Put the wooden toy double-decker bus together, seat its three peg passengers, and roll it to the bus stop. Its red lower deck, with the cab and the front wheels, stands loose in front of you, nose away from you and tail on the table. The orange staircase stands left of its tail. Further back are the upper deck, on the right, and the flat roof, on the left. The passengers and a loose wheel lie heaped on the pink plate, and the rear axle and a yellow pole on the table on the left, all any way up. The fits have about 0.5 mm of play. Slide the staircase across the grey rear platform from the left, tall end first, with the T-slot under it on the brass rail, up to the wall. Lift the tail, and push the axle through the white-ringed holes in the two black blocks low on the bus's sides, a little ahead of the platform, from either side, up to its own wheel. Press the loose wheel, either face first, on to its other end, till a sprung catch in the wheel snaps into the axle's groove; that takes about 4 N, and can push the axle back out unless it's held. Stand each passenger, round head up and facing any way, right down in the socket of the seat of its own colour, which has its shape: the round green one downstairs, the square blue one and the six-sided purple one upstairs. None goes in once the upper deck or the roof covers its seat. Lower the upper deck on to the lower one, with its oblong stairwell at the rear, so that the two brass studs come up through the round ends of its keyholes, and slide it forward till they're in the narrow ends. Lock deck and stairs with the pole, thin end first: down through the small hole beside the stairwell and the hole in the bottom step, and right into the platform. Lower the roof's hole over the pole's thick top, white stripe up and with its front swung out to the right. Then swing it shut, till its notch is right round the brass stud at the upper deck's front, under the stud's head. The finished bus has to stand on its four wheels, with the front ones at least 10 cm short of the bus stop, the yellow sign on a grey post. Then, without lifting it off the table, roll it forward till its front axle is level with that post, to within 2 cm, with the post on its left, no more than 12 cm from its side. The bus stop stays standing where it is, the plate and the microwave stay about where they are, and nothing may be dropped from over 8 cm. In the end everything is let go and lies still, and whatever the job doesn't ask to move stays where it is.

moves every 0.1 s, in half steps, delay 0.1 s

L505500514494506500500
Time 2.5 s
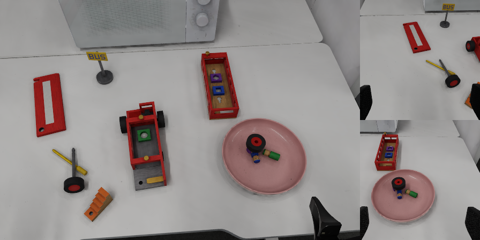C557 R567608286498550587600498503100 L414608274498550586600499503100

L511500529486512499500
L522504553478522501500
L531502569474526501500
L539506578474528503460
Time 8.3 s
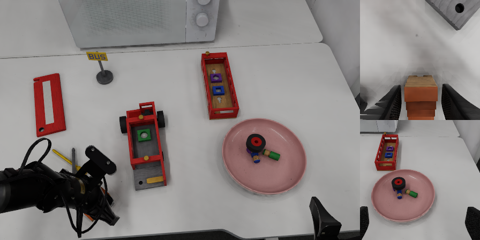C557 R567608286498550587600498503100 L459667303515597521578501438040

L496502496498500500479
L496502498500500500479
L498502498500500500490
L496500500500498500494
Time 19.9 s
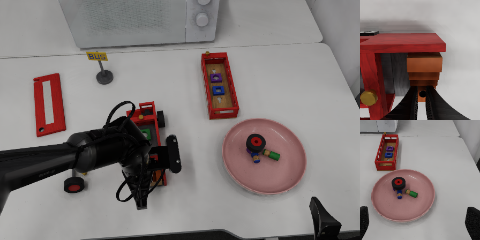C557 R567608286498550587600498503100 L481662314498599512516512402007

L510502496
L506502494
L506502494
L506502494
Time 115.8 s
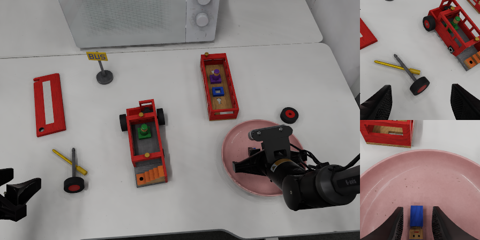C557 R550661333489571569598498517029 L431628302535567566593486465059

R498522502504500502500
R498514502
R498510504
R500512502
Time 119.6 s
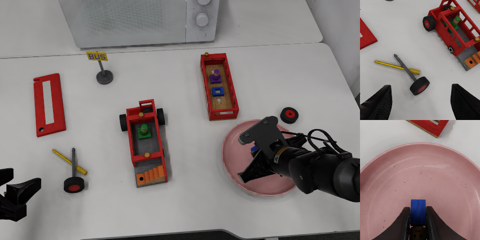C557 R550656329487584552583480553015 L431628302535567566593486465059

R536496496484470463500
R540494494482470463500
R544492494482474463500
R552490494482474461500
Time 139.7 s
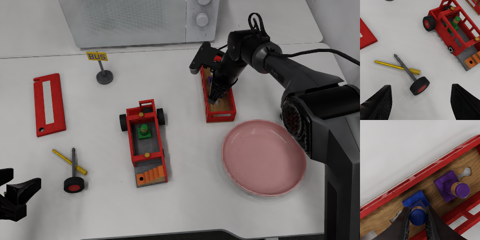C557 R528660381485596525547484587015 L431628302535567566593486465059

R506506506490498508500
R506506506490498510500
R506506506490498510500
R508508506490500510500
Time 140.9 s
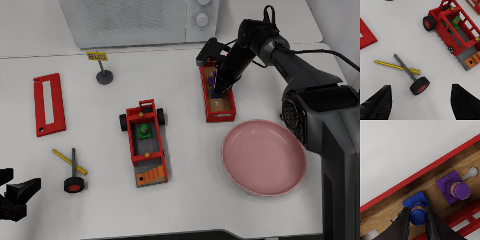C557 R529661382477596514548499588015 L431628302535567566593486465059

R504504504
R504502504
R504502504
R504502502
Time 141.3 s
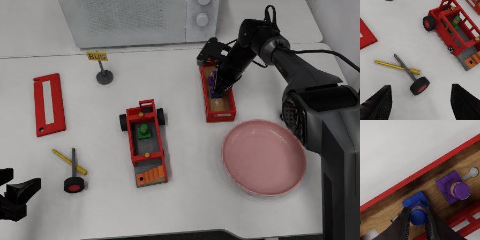C557 R529661382476596514547499588015 L431628302535567566593486465059

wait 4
R502502500498502502500 L511492517498510504500
R502504500496504504500 L520482535494520506500
R500504500496504506500 L532474555494528510500
R498504498494504506500 L539476568491532512500
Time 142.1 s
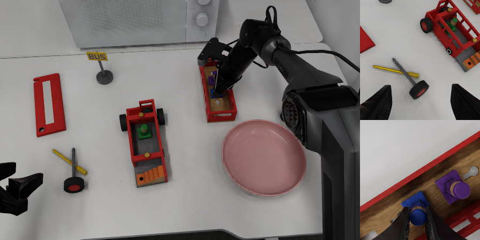C557 R529661382475596513548500588015 L432626305537568563591487461059

R498504498494504504500 L539482560491530512500
R498504498 L543492560491530512460
R498504498 L549500560491530512460
R498504498 L553502564491530512460
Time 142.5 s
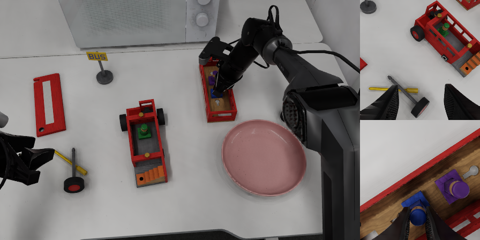C557 R529661382473596512549502587015 L439623316542573554584491447036

R498504498 L559508563493530512474
R498504498 L561514561493530514489
R498504498 L564520557493528514500
R498504498 L544516538494520510500
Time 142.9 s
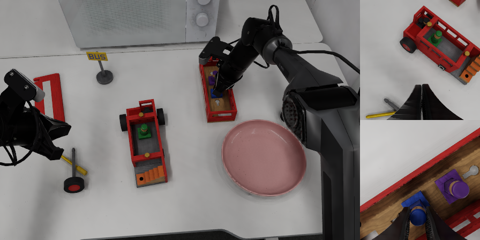C557 R529661382473596512549503587015 L448624327545578544575494434000

R498504498500500500514 L547520534496518508500
R498504498500500500507 L554526536496522510500
L566532543495524512500
R498494500 L549524530496518510500
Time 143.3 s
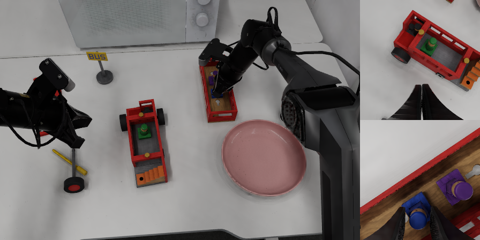C557 R529663382473596511549504587024 L456628334546581536567496426000

R498478500 L549528526496518508500
R498462498 L557534527498520510500
R498450498 L569540531497522512500
R498450500 L551530522498516508500
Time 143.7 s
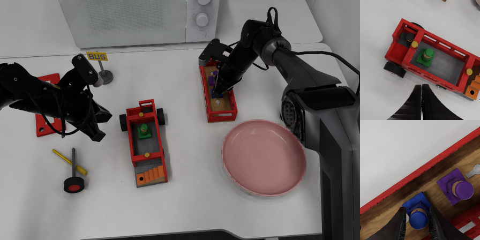C557 R529663382473596510550505586023 L465633339545584530559498419000

R498444502504502500500 L549534518498516508500
R500442504506504500500 L555540518498518510500
R500440504506506498500 L565546519498520510500
R500450504506504498500 L546534510498514508500
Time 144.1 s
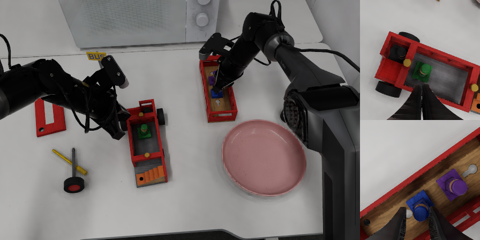C557 R529657382473596511553505585023 L475641344544587525550500413000

R502462506506514496500 L534536506500510506500
R502474506506520494500 L526538507500508506500
R502480504504524494500 L528540509502508504500
R500482504504516494500 L520526511504506502500
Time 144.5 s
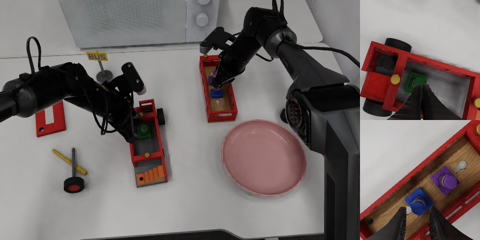C557 R530654382476596514560504580023 L479646344542588521546499411000

R500482506506522494500 L512510509504504502500
R502482508506530494500 L508498508
R500480510508540496500 L508496508
R501480512510544496500 L506498506
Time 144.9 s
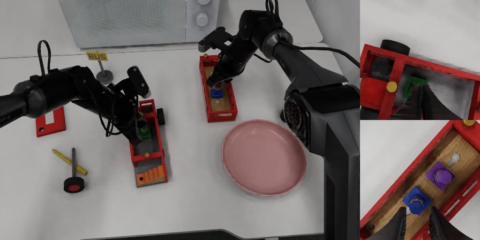C557 R530655382481597517572502570023 L481649344542588520545499411000

R499478512512544497500 L504500504
R499478512512544499500 L504500502
R497476512514544501500
R497474512516544501500
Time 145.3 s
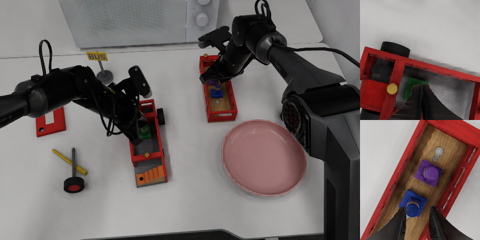C557 R531655383488596524587498549023 L481649345542589521544500410000

R495472514518542503500
R491470514520542505500
R489470514520540507540
R489470512520538509540
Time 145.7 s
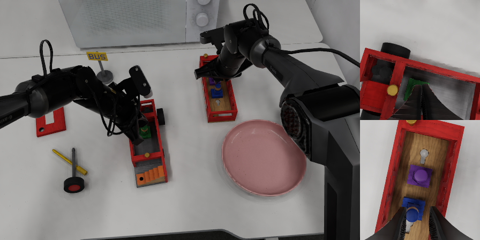C557 R530654384495595532597497525030 L481649345542588521544501410000

R490478510518528507540
R492486510514518505534
R494492510512510505521
R494490508510506502507
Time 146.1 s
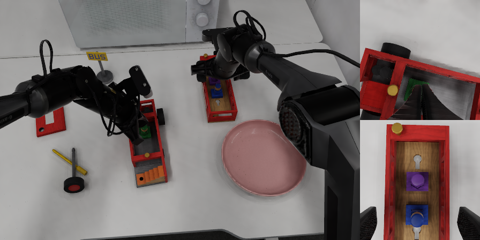C557 R530654385498592539600499508086 L481649345542588521544501410000

R494488506508502500500
R496482506506500498500
R496482504506496498500
R496482504506496498500
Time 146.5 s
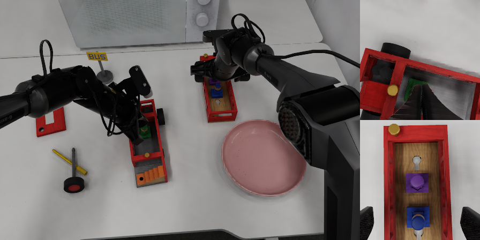C557 R529655385498592540600500505090 L481649345542588521544501410000

R496484504504496498500
R498486504
R498492502
R500494502
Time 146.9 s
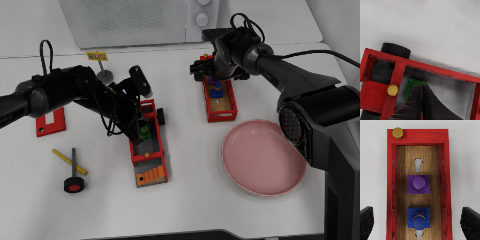C557 R529653386498591541600499506090 L481649345542588521544501410000

R500494502
R500496502
hold
hold
hold
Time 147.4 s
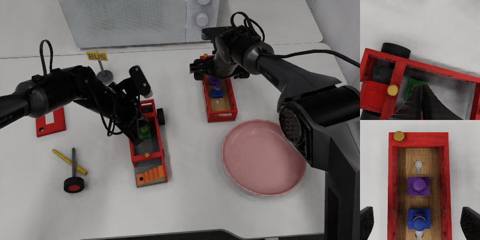C557 R529653386498591542600499506090 L481649345542588521544501410000

hold
L498508502
L496516504500498500500
L496516504
L496518502
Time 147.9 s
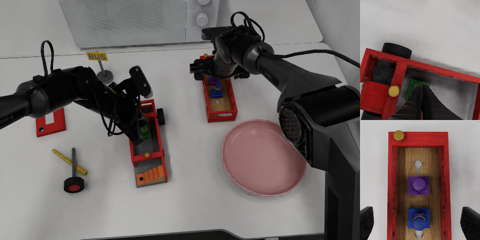C557 R529653386498591542600499506090 L481649346541588522544502410000

L494520500
L494518498496496498500
L494518496494496498500
L494518496494498498500
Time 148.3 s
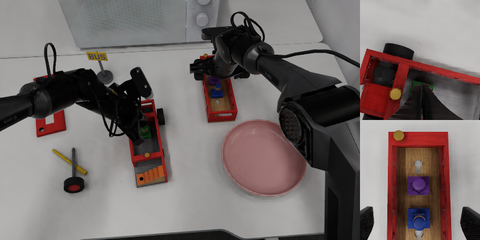C557 R529653386498591542600499506090 L482651346542588523544502410000

L494518494
L492516494
L492512494
L490512494
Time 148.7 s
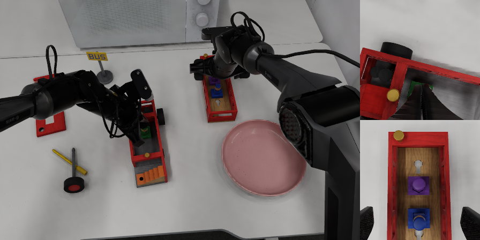C557 R529653386498591542600499506090 L482652346542588522543502410000

L492510494
L492510494
L494508494
L494508494
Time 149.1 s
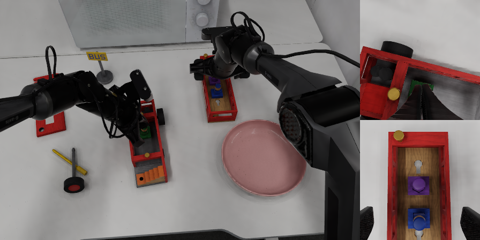C557 R529653386498591542600499506090 L481653346542588522544502410000

L494508494
L494508494
L494508494
L494508494
L496508494
L496506494
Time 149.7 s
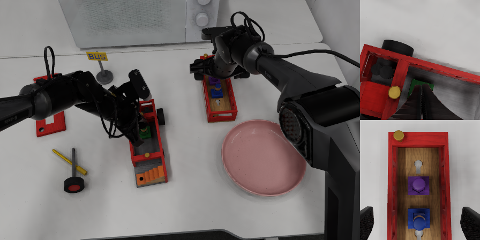C557 R529653386498591542600499506090 L481653346543588522545500411000

L498506496
L498506496
L498506496
L498504498
L500504498
L500504498
L500504498
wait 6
L500480496
L502460492
L502430494
L504400498
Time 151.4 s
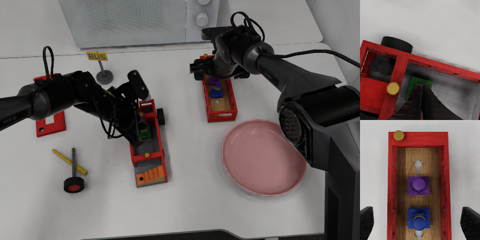C557 R529653386498591542600499506090 L480653345541589520545499411000

L483416515498510492500
L461446528493516482500
L461468526495516484500
L457494528493516476540
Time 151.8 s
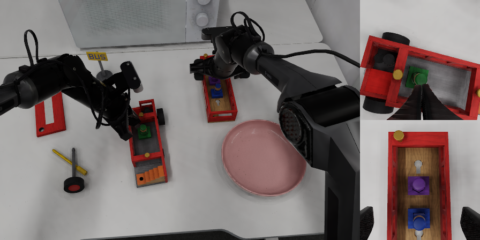C557 R529653386498591542600499506090 L475647345544589512541492409000

L459506528495518468540
L473498527499518470540
L466496535506516464529
L460494542510514458515
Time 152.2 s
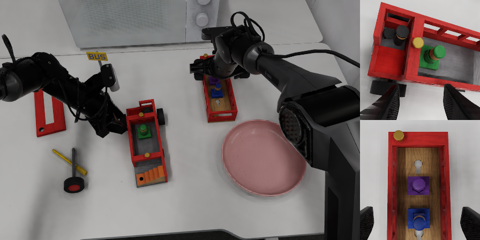C557 R529653386498591542600499506090 L466653347556583501532480407049

L476484535514512467505
L474486537515506469500
L478486539517504469500
L480488537519506469500
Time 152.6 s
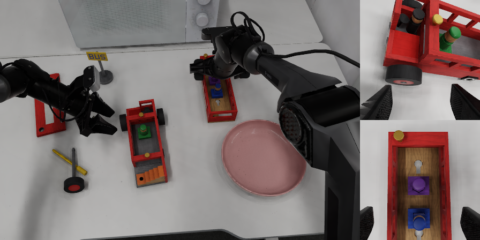C557 R529653386498591542600499506090 L460658350569573499524476406058

L487482531517504477500
L499482526515502487500
L509482522512502493500
L515486521510502494500
